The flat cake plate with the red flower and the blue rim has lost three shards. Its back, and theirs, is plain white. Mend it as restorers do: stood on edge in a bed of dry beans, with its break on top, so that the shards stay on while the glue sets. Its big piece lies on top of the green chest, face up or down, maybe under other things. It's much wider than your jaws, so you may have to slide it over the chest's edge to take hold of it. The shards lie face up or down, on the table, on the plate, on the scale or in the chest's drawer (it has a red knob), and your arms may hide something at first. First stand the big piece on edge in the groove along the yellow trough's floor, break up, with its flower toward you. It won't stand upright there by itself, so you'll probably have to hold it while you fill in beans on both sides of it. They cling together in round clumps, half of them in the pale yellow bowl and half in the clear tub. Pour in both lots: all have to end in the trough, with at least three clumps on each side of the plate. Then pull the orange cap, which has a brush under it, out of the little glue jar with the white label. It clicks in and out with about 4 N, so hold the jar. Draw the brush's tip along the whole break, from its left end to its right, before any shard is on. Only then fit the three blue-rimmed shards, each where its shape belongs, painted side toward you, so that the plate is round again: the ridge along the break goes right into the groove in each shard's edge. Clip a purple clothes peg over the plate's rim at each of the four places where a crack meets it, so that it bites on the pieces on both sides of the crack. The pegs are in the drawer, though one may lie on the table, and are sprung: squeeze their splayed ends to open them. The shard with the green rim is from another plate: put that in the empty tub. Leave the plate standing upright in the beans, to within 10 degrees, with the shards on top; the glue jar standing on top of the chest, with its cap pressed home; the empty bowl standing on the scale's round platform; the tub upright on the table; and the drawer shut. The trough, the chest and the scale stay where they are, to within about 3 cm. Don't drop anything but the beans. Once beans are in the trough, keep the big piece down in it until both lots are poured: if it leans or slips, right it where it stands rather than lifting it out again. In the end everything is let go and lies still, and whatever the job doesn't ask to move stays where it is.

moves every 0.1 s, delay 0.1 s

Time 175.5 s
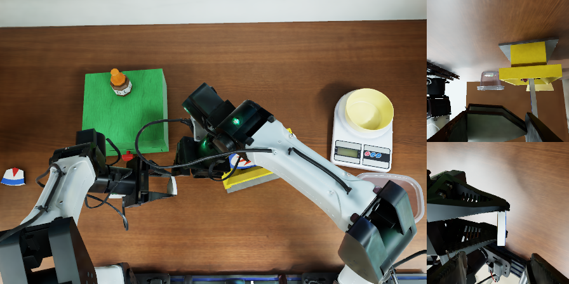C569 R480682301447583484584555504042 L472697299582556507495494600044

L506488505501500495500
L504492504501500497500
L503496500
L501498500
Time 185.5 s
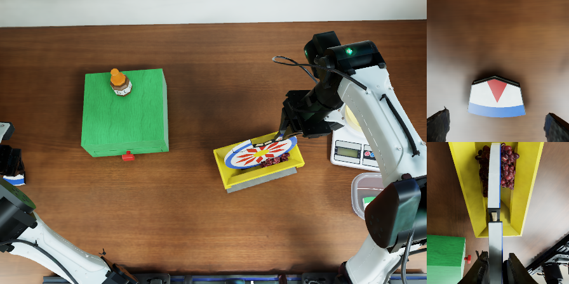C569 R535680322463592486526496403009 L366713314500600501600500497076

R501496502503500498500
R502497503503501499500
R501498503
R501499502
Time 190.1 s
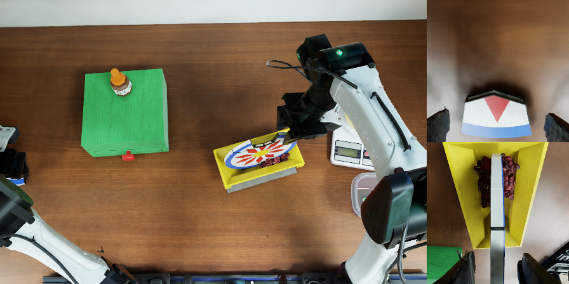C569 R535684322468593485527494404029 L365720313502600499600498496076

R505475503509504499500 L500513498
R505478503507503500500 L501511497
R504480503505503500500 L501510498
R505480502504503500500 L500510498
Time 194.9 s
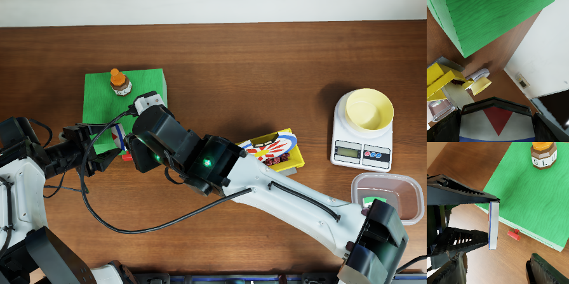C569 R457666316438564545576537553041 L444679323571543556479437575056

L513488496498499492500
L510489496500500496500
L509490496
L508491496
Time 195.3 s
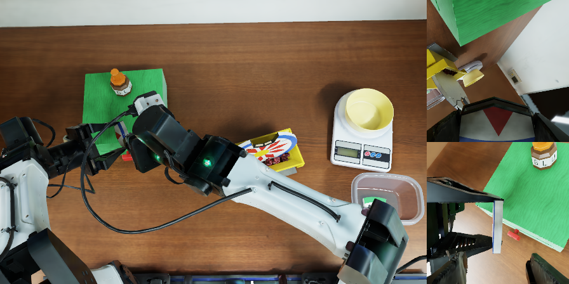C569 R457666316438564545576537553041 L446678323573540556472442577056

L508491497
L506493497
L504496498
L502499499
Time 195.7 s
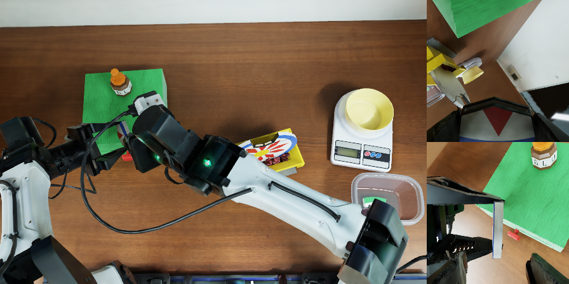C569 R457666316438564545576537553041 L447676322574538556472441576056

hold
hold
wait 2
R497502503499500502500
R494506506498499503500
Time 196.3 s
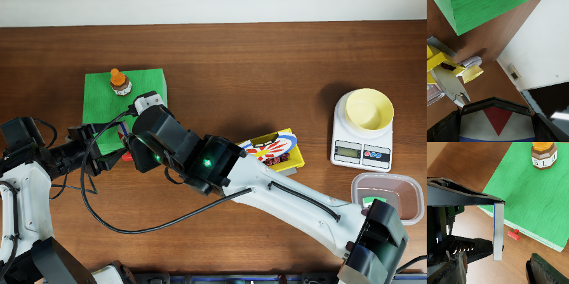C569 R457666316437564545576537553041 L448676322574538556472441576056

R491512508498499503500
R490517509497499502500
R494515507497500501500
R495512506
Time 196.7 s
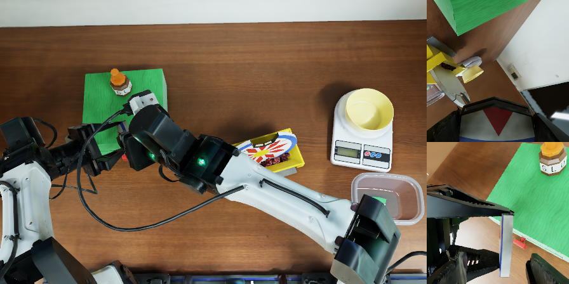C569 R453668317435561545574539555041 L448676322574538556472441576056

R496508507499500502500
R495507508
R497507507
R498510507498501501500
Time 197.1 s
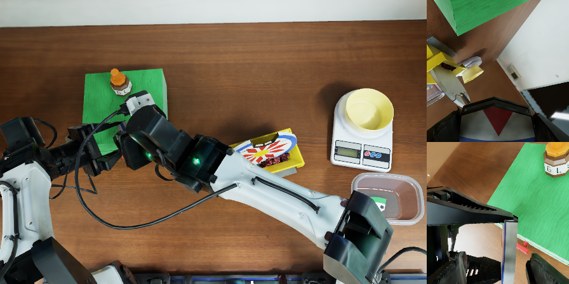C569 R451670318434560545573540555041 L448676322574538556472441576056

R496508508
R497507508499501502500
R499507507
R501505505
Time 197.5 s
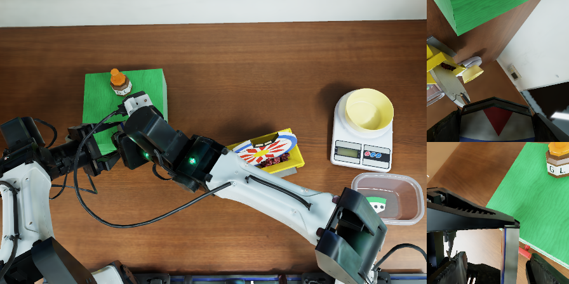C569 R449672320433559545573540556041 L448676322574538556472441576056

R503505504
R503505504
R503505504
R503505504
R503505504
R503504503
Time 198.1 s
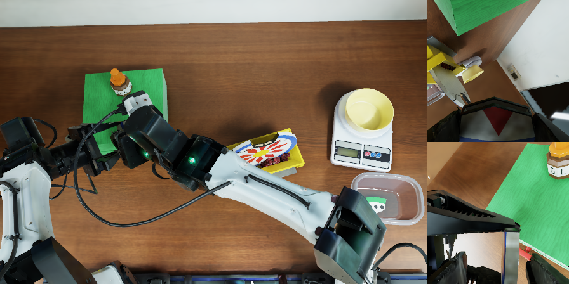C569 R449672320433558545573541555041 L448676322574538556472441576056

R502503501
R501502500
hold
hold
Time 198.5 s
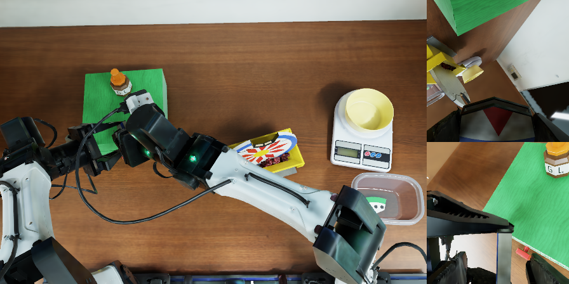C569 R449673321433559545573542554041 L448676322574538556472441576056

hold
R500501500500500499465
R500501500500500499465
R500501500500500499485
R498499497
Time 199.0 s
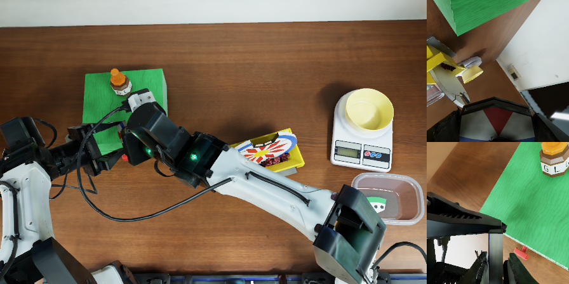C569 R450673321433559545574542553010 L448676322574538556472441576056

R498499498
R499499499
hold
hold
hold
hold
hold
hold
hold
hold
R499499499
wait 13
L500500500500500500519
L500500500500500500519
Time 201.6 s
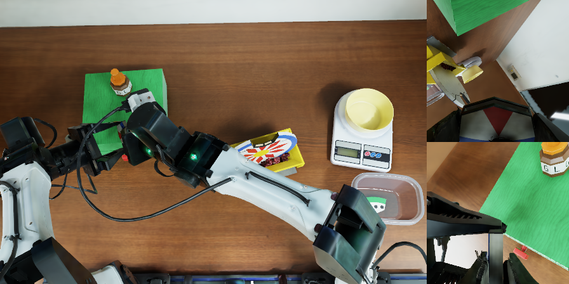C569 R450673321434560545574541554009 L448676322574538556472441576060

R499498500 L500500500500500500511
R501496503498502503500
R501496503498503503500
R501496503498503503500
R502496503499503503500 L494497496501498499500
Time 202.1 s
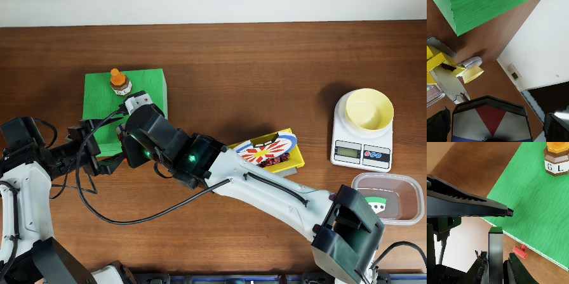C569 R449674321434560544573539556009 L448676322574538556473441576075

R501496503499502502500 L489494492502496499500
R501497502 L480490482503496501500
R501497501 L472486474504496503500
R506497501501499498500 L479492460509502514500
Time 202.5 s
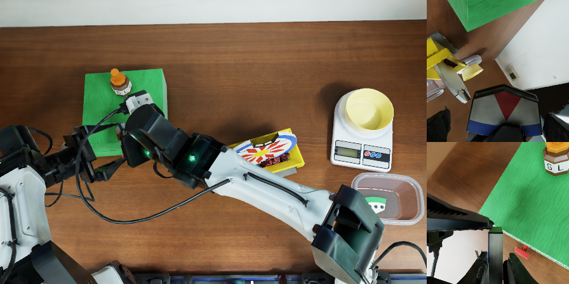C569 R449674321433560545573541554009 L445675316573538556468447578075

R511496501503497495500 L487496451516509526500
R524494500506492487500 L498511449517519535500
R536488502510488481500 L505526451515526539500
R551476504514480476500 L503546467510533541500
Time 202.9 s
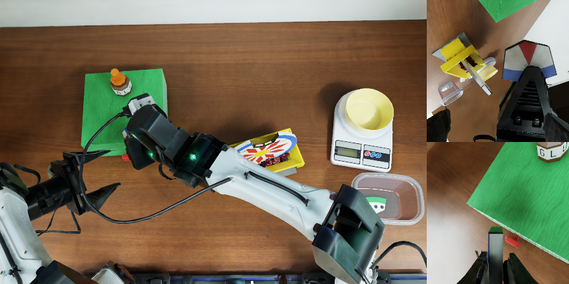C569 R454678320439568541576534556009 L444673300570546555483436575075

R560463505518473473500 L498558479507536543500
R567457505518465473500 L491563494505537545500
R569460504516460472500 L488562500504535546500
R570467502511455473500 L484556508504531546500
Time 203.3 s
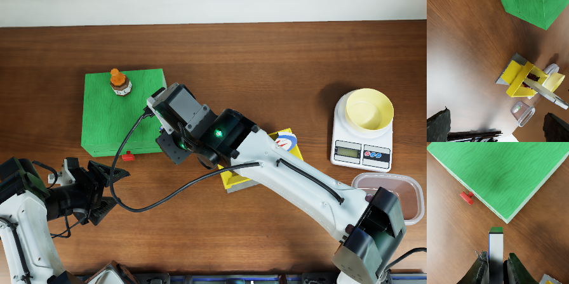C569 R476674321457584533567505574009 L445689297561569538540432561075

R569472501508452475500 L482551512504528545500
R567474501504449480500 L481542519506525545500
R566478501501447483500 L481537524508522544500
R564494501498447488500 L483528525509518541500
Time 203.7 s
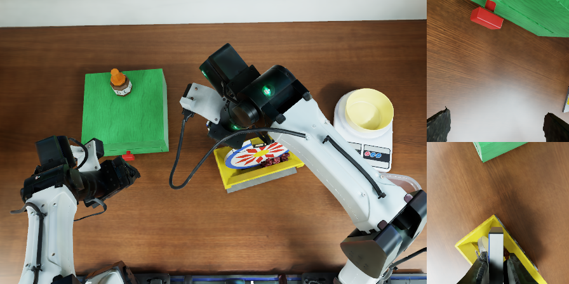C569 R502665321472594518532491594009 L444703305536587534583454531075

R562514501494447490500 L485522523508514537500
R544521499494457494500 L486515520507510531500
R525517499495466499500 L487511517506506527500
R509512496497477501500 L488508510504503520500
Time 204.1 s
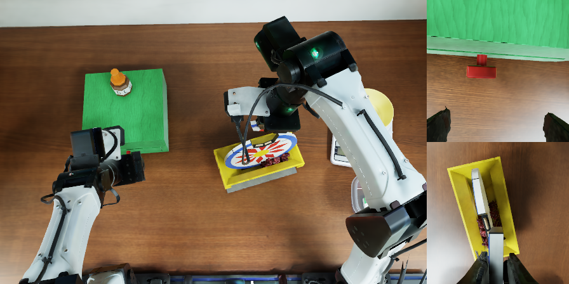C569 R522665323479598503492495600009 L444708315514589544598481508075

R502513493496485501500 L489507506502501516500
R501523494494491500500 L489506502500499511500
R502533493492494498500 L490505501499498507500
R502532494492496498500 L491505500499498505500
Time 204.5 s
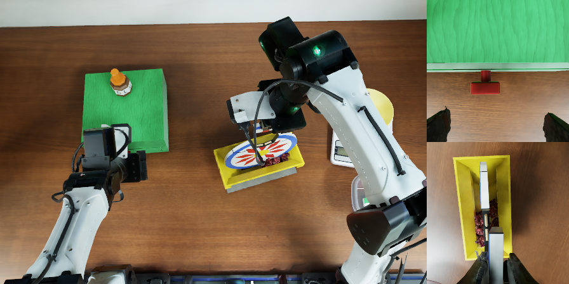C569 R522668323478598500478495597009 L443708317504588547600493503075

R502528493493496498500 L492505500499498504500
R502520494494497499500 L492505500499498504500
R502515494495497499500 L492505500499498504500
R502511494495498500500 L494504500499498503500
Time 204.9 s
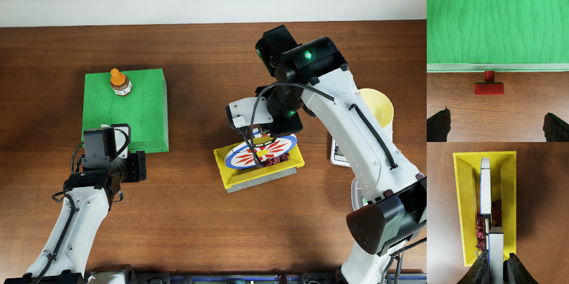C569 R522673322480598497476498597009 L443709317503588547600495503075

R502511494495498500500 L496502500
R502511494495498500500 L497501500
R502511494495498499500
R501508496496498500500
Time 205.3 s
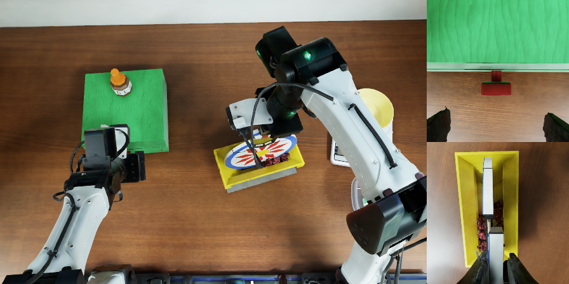C569 R523675322480598495476499597009 L441710317500588547600498505075

R501506497
R501503498
hold
hold
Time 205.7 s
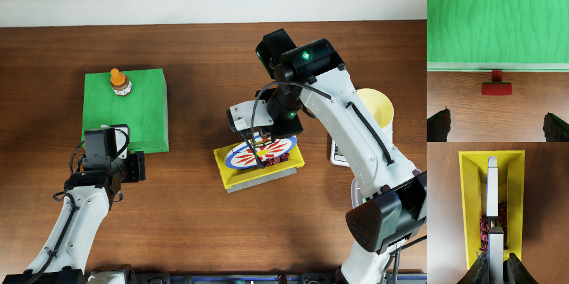C569 R523676321480598493474502597009 L441710317500588547600498505075

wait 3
R500500499501500498500
R499501497501500497500
R499504497501500497500
R501506497501501497500
R500506497502501497500
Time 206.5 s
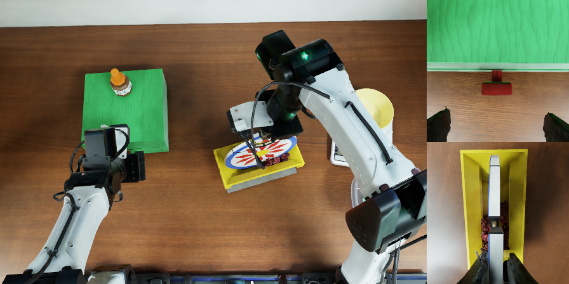C569 R523678321481598491474503597009 L441710317500588547600498505075

R500504498502501498500
R499500498503500498500
R499496499503500499500
R499495499503500499500
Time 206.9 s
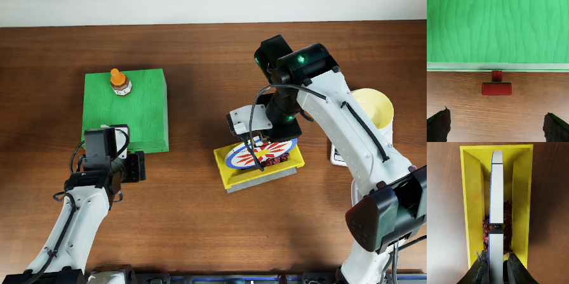C569 R524680321482598490474505597009 L441710317500588547600498505075

R499494499503500499500
R499494499503500499500
R499494499503500499500
R499494499503500499500
R499494499
R500494500
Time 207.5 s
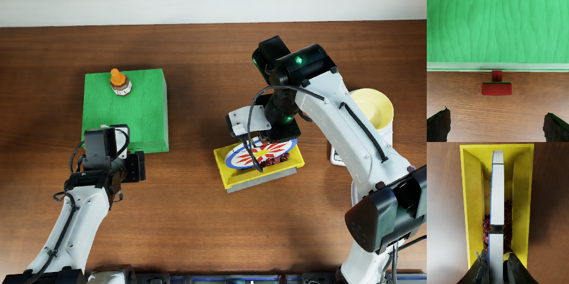C569 R523680320483598491474504596009 L441710317500588547600498505075

R500495500
R500497500
hold
hold
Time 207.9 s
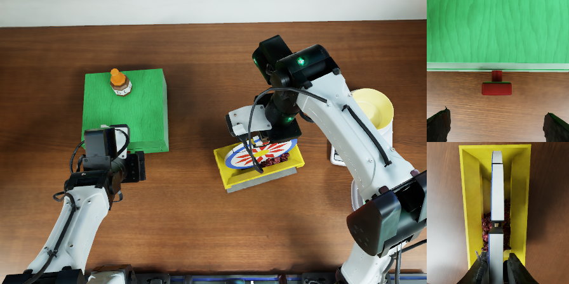C569 R523679320483598493474502597009 L441710317500588547600498505075

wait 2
R500499500
R500498500
R499496500
R499495500
R499495501
R499495502
R499495502
R499495502
R498495501
R497498501
R497501500
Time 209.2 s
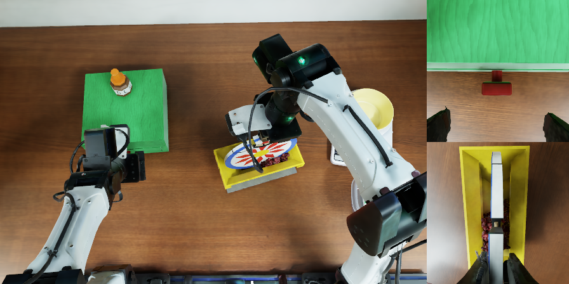C569 R523678320483598494474502597009 L441710317500588547600498505075

R498502500
R499503500
R499504500
R500504500
R500504500
R500504500
R500504500
R500504500
R500504500
R500504499
R500504499
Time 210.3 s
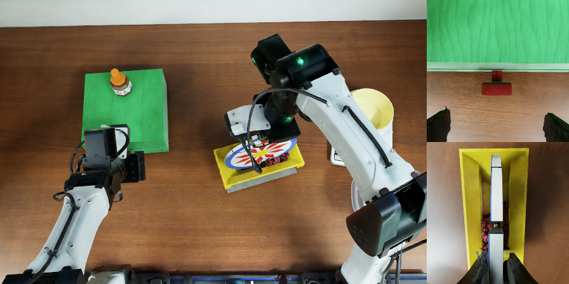C569 R522678320483598494474501597009 L441710317500588547600498505075

R500504498
R500503499
R500502499
hold
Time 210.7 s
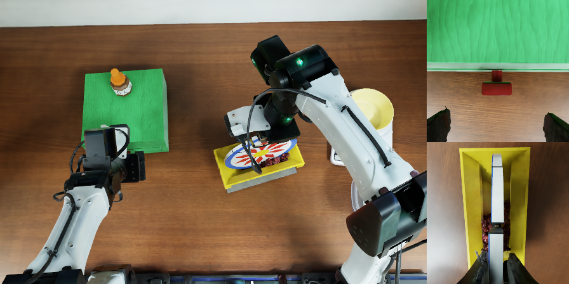C569 R523679320483598493474502597009 L441710317500588547600498505075

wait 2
R499501499
R499502499
R499503499
R500503500499500500500
R500502500
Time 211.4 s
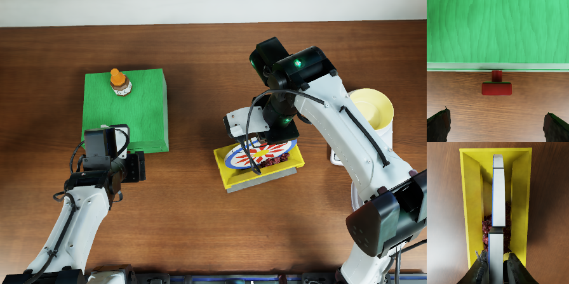C569 R522680320483598493474503597009 L441710317500588547600498505075

R500502500498500499500
R500504500
R500505501
R500506501
R500507500497500499500
R500508500497500498500
R500508500497500498500
R500507500497500499500
R500505500
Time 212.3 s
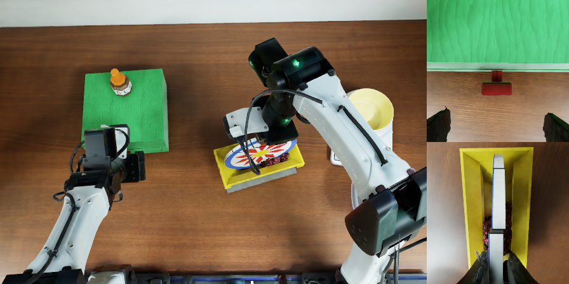C569 R522680320483598492474503597009 L441710317500588547600498505075

R501505501
R500504501
R500501501
hold
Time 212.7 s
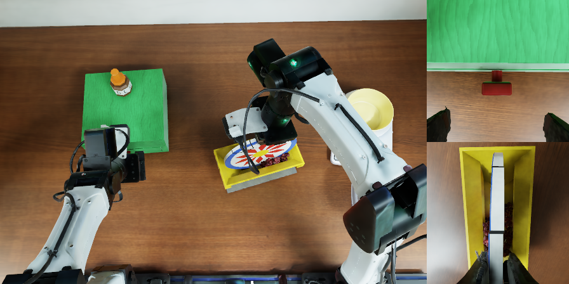C569 R522682320484598491474505596009 L441710317500588547600498505075

hold
R500500501500500500522 L500504502
R500500501500500500522 L500507504
R500500501500500500512 L500514506
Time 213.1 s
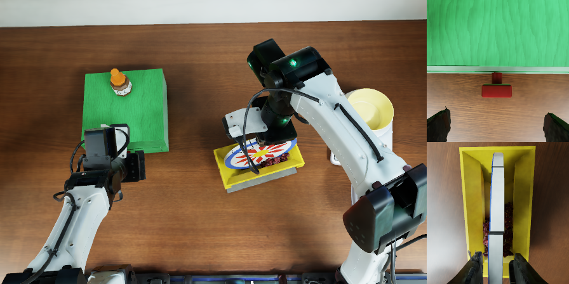C569 R522682320484598490474505596024 L441710318500588547600498505075

R500498501 L500519508
R501494501502500501500 L500522509
R501490502503500501500 L499523508
R502483502506501501500 L500518505
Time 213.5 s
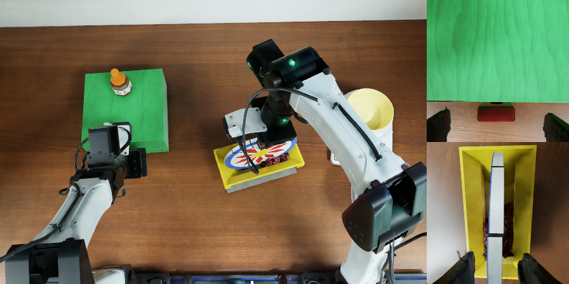C569 R522682320485598490474506596030 L441717322500588548600498505075

R502479503508501502500 L500513502
R504476503509501502500 L500508502
R504476503509501502500 L500505501
R504475502508501502500 L500502500
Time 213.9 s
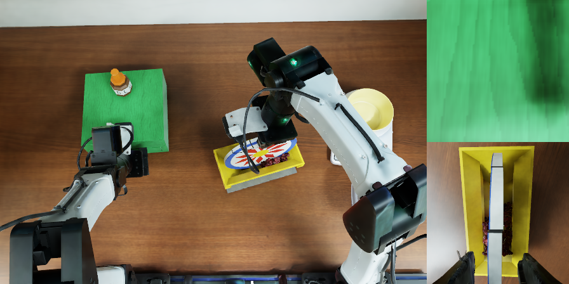C569 R522681320484598492474504597030 L441720323500588547600498505075

R504476502507501501500
R504477502506501501500
R504477502506501501500
R504478502506501501500
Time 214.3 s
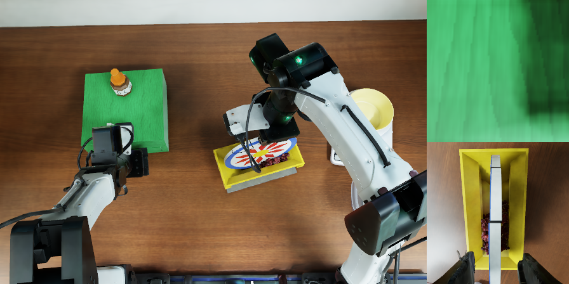C569 R522677320483598494474502597030 L441720323500588547600498505075

R504480502505501501500
R504484502505501500500
R504487502505501500500
R504490502504501500500
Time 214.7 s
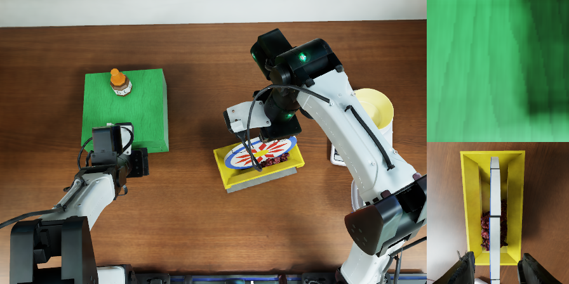C569 R522674320483598495474500597030 L441720323500588547600498505075

R504490501504501500500
R504490501504501500500
R504491501504501500500
R503491501504501501500
R503491501503501501500
R502494500
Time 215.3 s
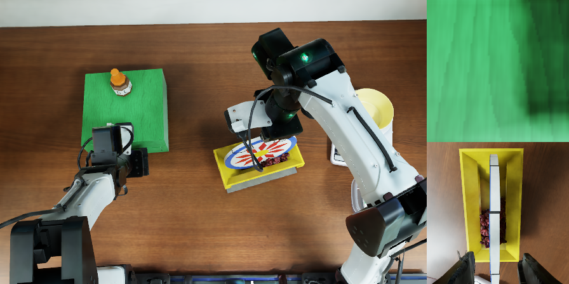C569 R523673321483599497474498597030 L441720323500588547600498505075

R501498501
hold
hold
L500500500500500500460
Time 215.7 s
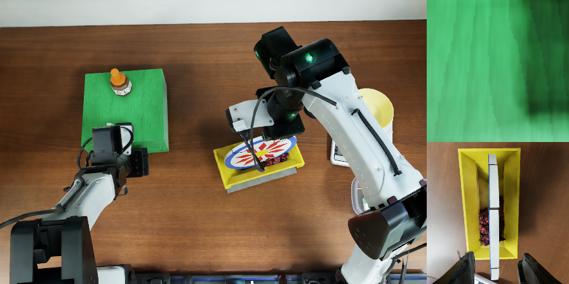C569 R523671321483598499475497597030 L441720323500588547600498505075

L500500500500500500460
L500500500500500500468
L500500500500500500485
L500500500500500500493
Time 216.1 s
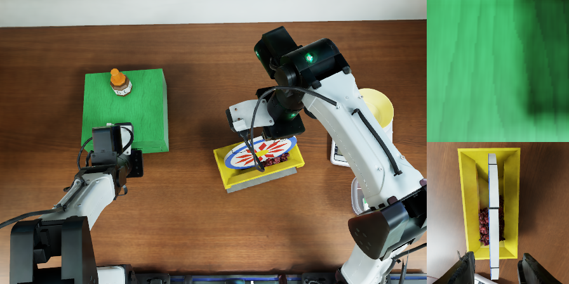C569 R523671321483598499475497597030 L441720323499588547600498505028

L500500500500500500493
L500501500500500500493
L501500494
L501501488
L502501476
L502501467
L503501463
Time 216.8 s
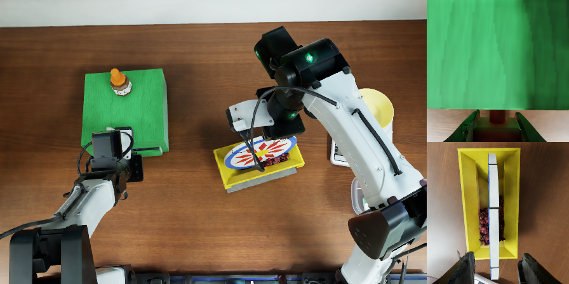C569 R523671321483598499475497597030 L441720319499588547600498505028

L503501462
L503501462
L503501462
L503501464
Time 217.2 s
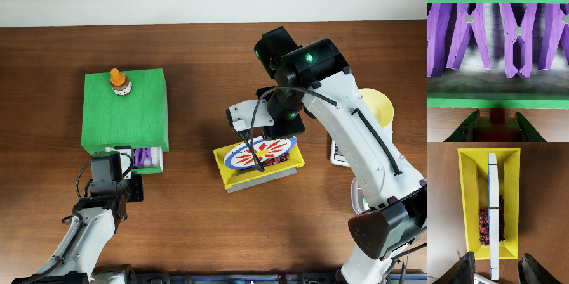C569 R523671321483598499475497597030 L442720307499588547600498505028

L503501466
L502502475
L502501482
L501501490
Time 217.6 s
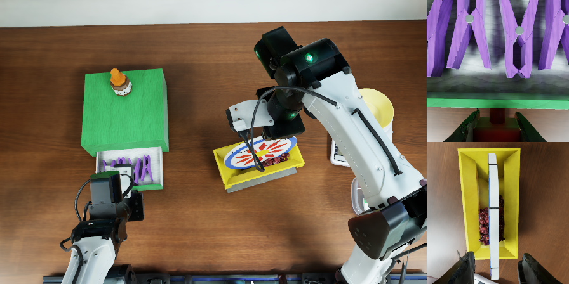C569 R523671321483598499475497597030 L442720297499588547600498505028

L501501493
L501501496
L501501496
L501501496
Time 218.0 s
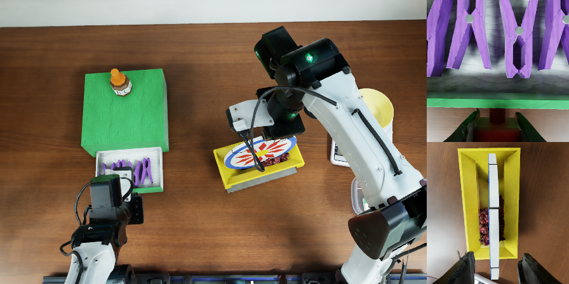C569 R523671321483598499475497597030 L443720295499588547600498505028

L501501497
L501501498500501500520
L501501498500501500520
L501501499500501500511
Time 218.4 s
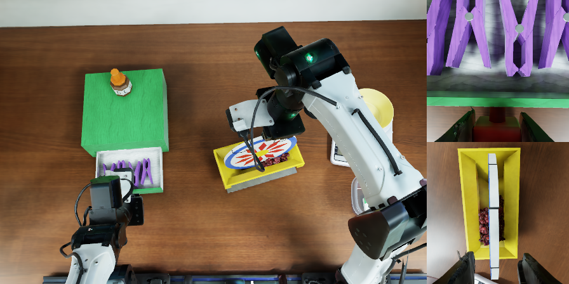C569 R523671321483598499475497597030 L443721295499588547600498505041

L501499502
L500499502
L500499502
L500492498
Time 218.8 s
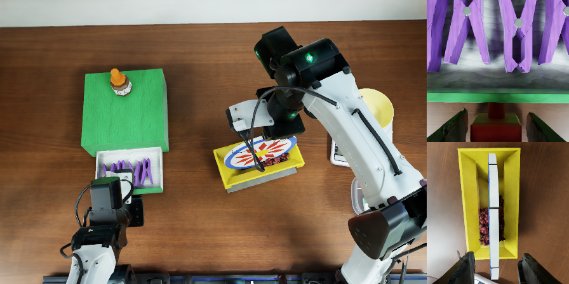C569 R523671321483598499475497597030 L443721294499588547600498505047

L500485494
L500468502499499499500
L498453515498499499500
L496442540496499499500
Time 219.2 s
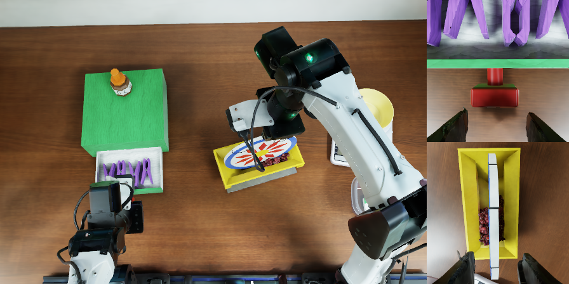C569 R523671321483598499475497597030 L443718290500591541600498504047

L496444552491499499500
L496458547492499500500
L497469536495499500500
L498480520
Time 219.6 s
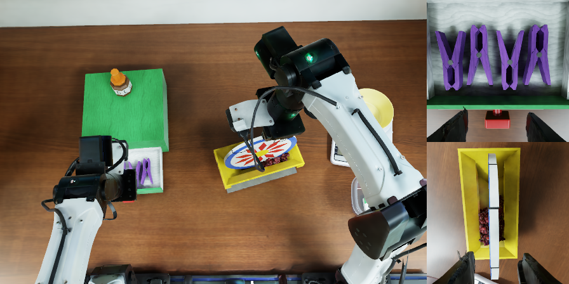C569 R523671321483598499475497597030 L442703302501596528600497504047

L498487514
L499491509
L499492508
L499492508
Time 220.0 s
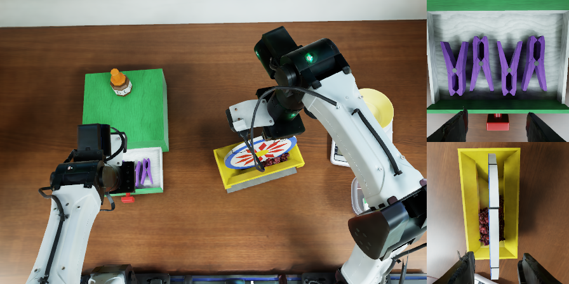C569 R523671321483598499475497597030 L442701304501596527600497504047

L499492508
L499494506
L499497503
L500499501
